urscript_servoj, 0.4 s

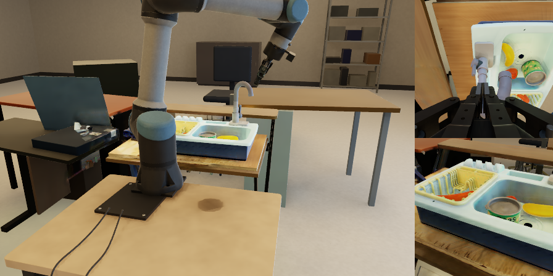R joints -234 -80 87 -75 -74 34, 437 -254 243, 1 45 -89, -100 1 0, 1. Camera -908 -399 456, 92 24 -32, 25 -97 0
servoj([-4.0810, -1.4018, 1.5206, -1.3017, -1.2908, 0.5884])
rq_move(251)

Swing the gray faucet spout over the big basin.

servoj([-4.1054, -1.4216, 1.5901, -1.3417, -1.3026, 0.5624])
rq_move(255)
